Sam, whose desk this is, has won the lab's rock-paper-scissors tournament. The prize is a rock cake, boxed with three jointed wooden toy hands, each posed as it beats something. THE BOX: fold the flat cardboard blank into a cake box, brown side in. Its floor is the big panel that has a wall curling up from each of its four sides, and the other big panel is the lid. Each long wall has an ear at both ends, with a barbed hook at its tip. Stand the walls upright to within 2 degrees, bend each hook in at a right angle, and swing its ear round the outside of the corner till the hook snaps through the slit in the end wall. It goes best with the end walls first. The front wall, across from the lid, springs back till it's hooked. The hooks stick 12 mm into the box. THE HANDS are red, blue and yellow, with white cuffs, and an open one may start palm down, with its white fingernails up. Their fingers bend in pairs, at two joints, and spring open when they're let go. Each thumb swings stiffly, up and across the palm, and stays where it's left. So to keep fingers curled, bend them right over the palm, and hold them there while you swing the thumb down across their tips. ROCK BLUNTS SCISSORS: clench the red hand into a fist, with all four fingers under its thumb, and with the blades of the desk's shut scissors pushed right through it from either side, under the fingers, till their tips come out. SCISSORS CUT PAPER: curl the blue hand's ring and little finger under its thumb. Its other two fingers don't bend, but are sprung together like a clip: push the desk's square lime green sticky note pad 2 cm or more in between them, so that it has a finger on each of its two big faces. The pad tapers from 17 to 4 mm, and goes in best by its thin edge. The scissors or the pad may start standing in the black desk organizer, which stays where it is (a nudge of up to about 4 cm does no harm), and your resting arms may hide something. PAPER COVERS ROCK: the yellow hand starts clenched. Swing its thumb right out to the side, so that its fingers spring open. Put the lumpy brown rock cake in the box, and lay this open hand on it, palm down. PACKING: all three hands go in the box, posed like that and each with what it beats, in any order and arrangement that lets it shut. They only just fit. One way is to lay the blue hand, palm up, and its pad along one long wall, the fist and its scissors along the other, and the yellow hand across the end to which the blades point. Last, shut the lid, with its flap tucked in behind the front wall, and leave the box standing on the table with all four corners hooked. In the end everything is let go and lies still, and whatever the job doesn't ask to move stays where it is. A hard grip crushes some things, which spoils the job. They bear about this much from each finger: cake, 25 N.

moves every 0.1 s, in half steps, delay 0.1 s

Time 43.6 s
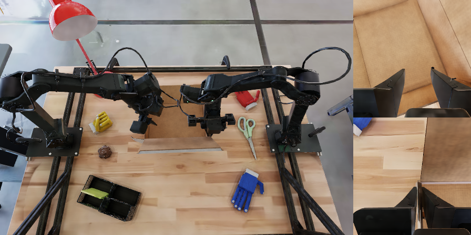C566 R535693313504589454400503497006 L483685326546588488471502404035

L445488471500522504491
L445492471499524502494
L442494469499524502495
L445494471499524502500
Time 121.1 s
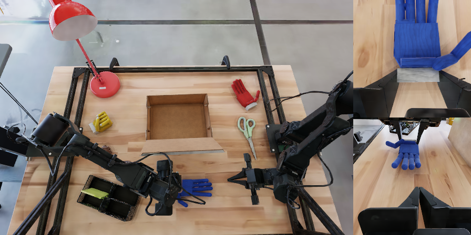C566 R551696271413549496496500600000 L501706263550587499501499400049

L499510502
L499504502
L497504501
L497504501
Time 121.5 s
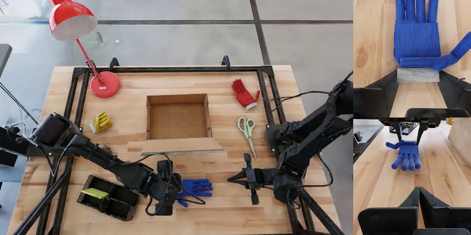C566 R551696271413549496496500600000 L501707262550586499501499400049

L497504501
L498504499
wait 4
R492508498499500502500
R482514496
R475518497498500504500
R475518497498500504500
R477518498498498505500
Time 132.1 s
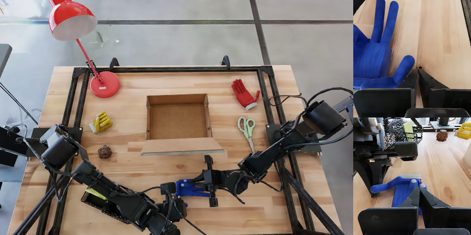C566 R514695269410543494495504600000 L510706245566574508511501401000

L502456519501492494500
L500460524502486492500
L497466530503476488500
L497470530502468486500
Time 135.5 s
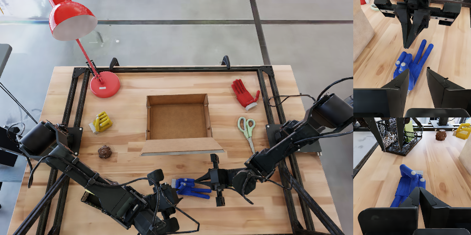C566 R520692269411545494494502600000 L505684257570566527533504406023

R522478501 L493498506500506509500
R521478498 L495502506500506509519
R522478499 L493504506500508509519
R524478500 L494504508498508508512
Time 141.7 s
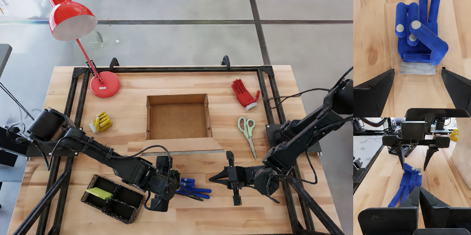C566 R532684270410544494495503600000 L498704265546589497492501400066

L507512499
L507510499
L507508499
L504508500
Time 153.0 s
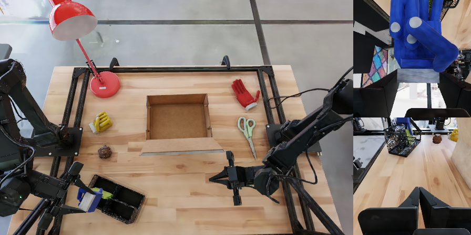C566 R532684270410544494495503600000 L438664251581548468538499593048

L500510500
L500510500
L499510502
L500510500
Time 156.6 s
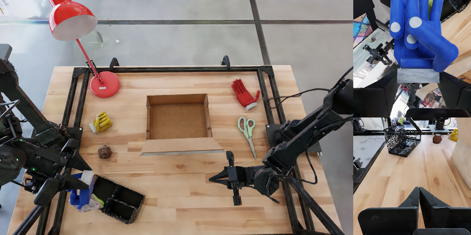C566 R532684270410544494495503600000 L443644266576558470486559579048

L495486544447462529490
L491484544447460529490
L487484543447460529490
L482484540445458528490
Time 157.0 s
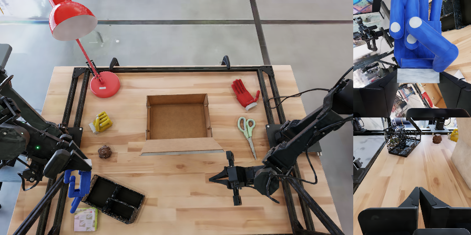C566 R532684270410544494495503600000 L441642276573561469455577546048

L480484539445458528490
L474486537445460528490
L473484534445458528490
L470486528446460526490
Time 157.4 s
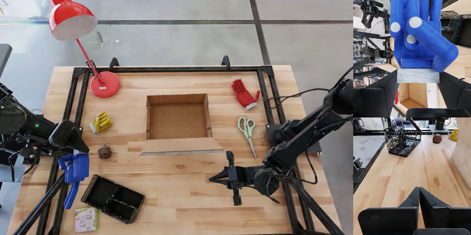C566 R532684270410544494495503600000 L437639284571563468433575499048

L469486525449462525490
L468486523452464524490
L468486518454464523490
L469488515455466521490
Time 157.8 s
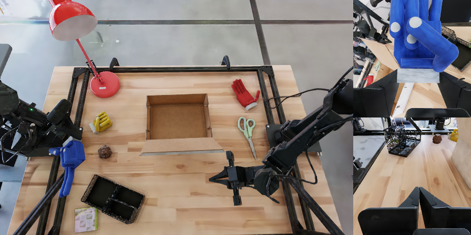C566 R532684270410544494495503600000 L430636288570563465429555457048

L470490513459470518490
L472490509463474518490
L472490505467476515490
L477494503470478513490
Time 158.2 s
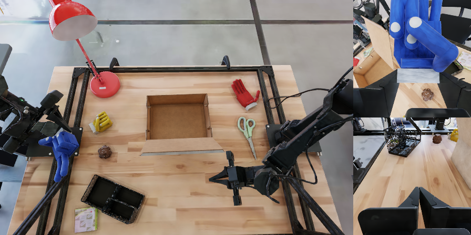C566 R532684270410544494495503600000 L424633291570561463436531430048

L481494502475482511490
L486496502481486509490
L487496499486492507490
L494498499491496505490
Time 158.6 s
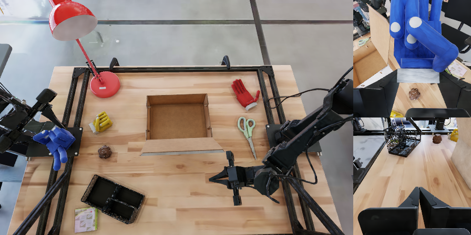C566 R532684270410544494495503600000 L420632291571559462444515419048

hold
hold
hold
hold
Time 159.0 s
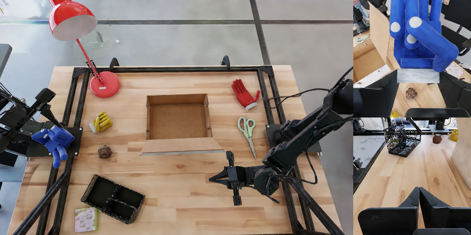C566 R532684270410544494495503600000 L419632291571559461445512417048

hold
hold
hold
hold
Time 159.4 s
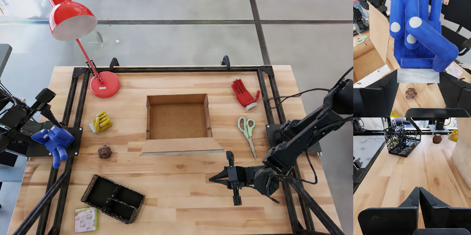C566 R532684270410544494495503600000 L419632291571559461445512417048

hold
hold
hold
hold
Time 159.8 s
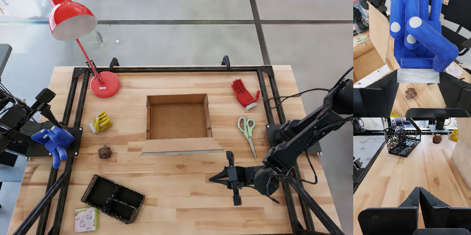C566 R532684270410544494495503600000 L419632291570559461445511417048

hold
L504500500
L515498500499496502490
L532498502498494508490
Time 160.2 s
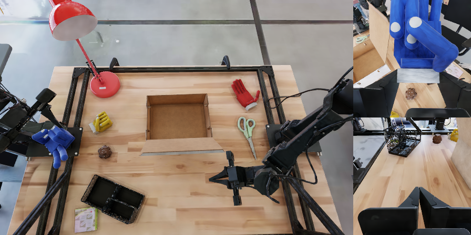C566 R532684270410544494495503600000 L420632291570559461444511418048

L552496502497492512490
L568500505498488514490
L583504507497486516490
L594510515495484520490
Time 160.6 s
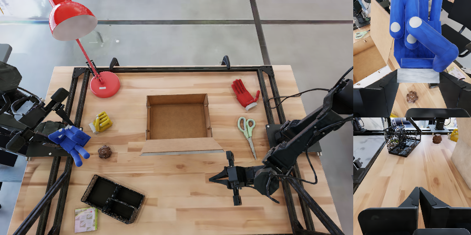C566 R532684270410544494495503600000 L429631291568564463448507415048

L607520520493482521490
L614530526492482523490
L617544533493482525490
L615552542491480524490
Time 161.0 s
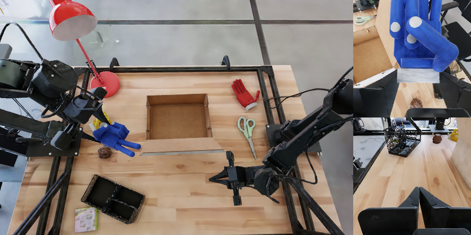C566 R532684270410544494495503600000 L450636295561573469459496409048

L614566550491478524490
L607576555490478522490
L599584558490480522490
L587590560490482522490
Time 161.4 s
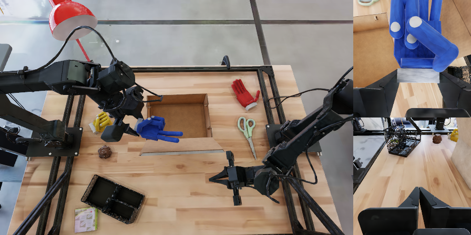C566 R532684270410544494495503600000 L473649304551581473474485405048

L575590558491482520490
L558586555491484516490
L546578548492486514490
L536566541492488512490
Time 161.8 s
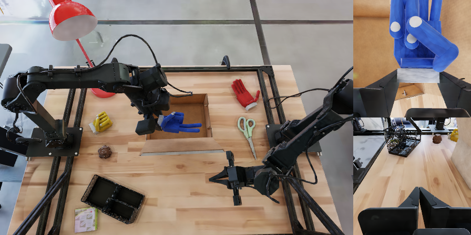C566 R532684270410544494495503600000 L488668315543586474489476404048

L525550531494490508490
L513530519496494505490
L505510509
hold
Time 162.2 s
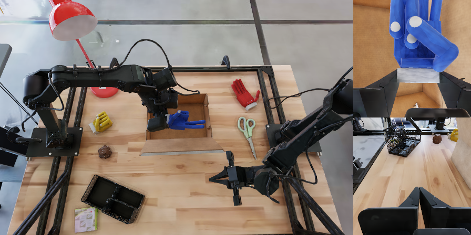C566 R532684270410544494495503600000 L493679321539588473497472404048

hold
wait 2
L504506520515496500490
L509514537531490499490
L514516546539486500490
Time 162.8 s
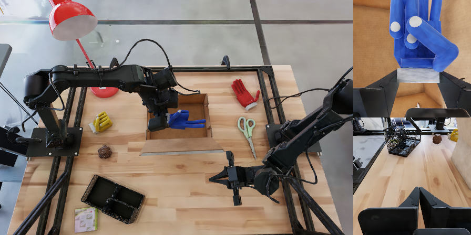C566 R532684270410544494495503600000 L494680323539589478498477403048

L514518546539486500490
L510512531526490501490
L505508518513494500490
L501532507
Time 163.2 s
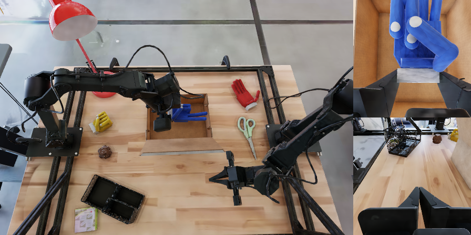C566 R532684270410544494495503600000 L496683330540592502505500400048

L498560504
L499550502
L499544502
L502542501
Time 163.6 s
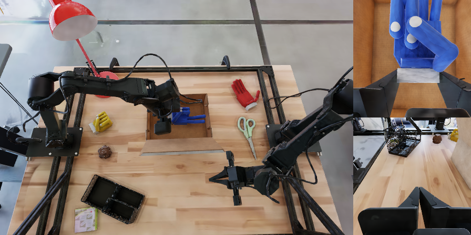C566 R532684270410544494495503600000 L496691331540592503506500400048

L499548502
L499538502
L499522502
L499516502
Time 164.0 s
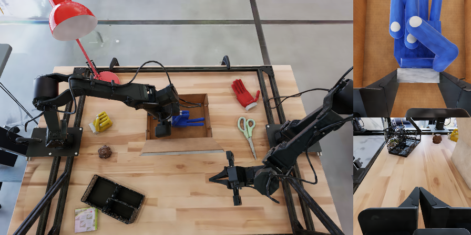C566 R532684270410544494495503600000 L496699331540592503506500400048

L499518502
L499520502
L499516502
L501510503
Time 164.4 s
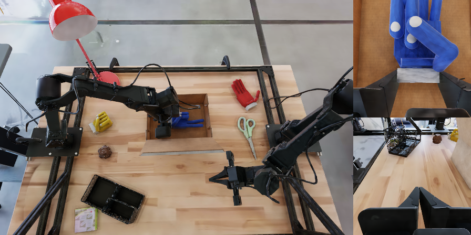C566 R532684270410544494495503600000 L496703331540592503506500400048

L501510503
L500510500
L500510500
L499510502
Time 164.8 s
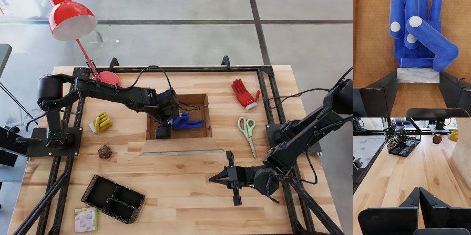C566 R532684270410544494495503600000 L496704331540592503506500400048

L499506502
hold
hold
hold
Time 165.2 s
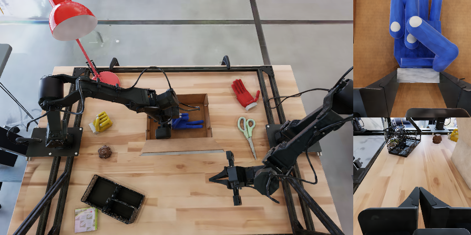C566 R532684270410544494495503600000 L496706331540592503506500400048

hold
L500500500502500501514
L500500500500500500513
L500500500500500500511
hold
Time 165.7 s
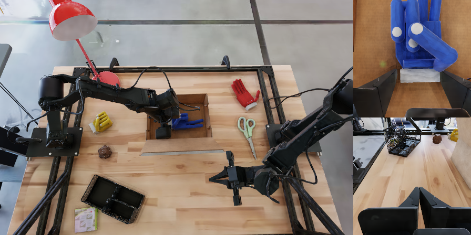C566 R532684270410544494495503600000 L496705331540591503506501400059

hold
hold
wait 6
L500458500
L500416500
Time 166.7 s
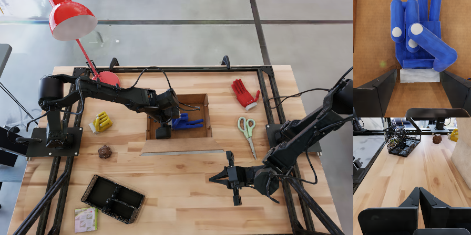C566 R532684270410544494495503600000 L496704331540591503506501400059

L502392501500500500460
L502396501500500500460
L502396501500500500460
L500396500500500500472
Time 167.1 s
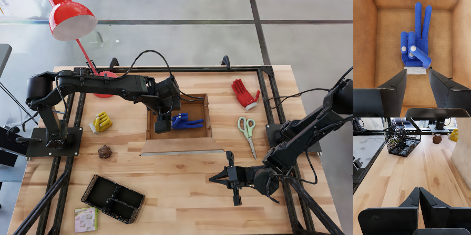C566 R532684270410544494495503600000 L497685331540592503506501400023

L500436500500500500485
L500478500
hold
hold
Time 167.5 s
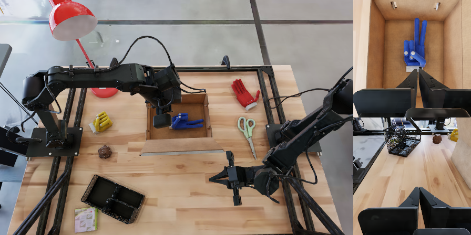C566 R532684270410544494495503600000 L497674331540592503506501400000

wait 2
L485496480503506503500
L441484431511522514500
L382470387521542525500
L335462374532556532500
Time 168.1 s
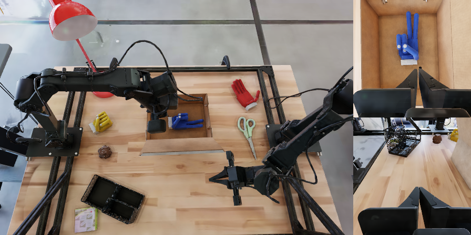C566 R532684270410544494495503600000 L493673326537593504501504400000

L317466399536560532500
L336474436534554527500
L390484472523536517500
L454492490510516507500
